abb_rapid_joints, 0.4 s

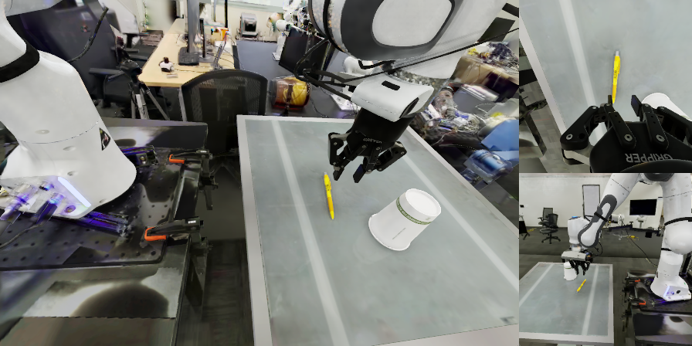R joints -12 15 7 -133 -4 148 96, 518 -47 94, 0 0 -100, 99 -17 0, 41. Camera 272 -320 390, 15 68 -72, 99 -10 11
MoveAbsJ [-12.2,15.2,7.0,-133.4,-4.2,147.5,96.2], vmax, fine, tool0;
g_MoveTo 41.3;

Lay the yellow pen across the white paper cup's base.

MoveAbsJ [-9.5,22.7,5.1,-133.5,-5.2,155.4,100.4], vmax, fine, tool0;
g_MoveTo 41.9;
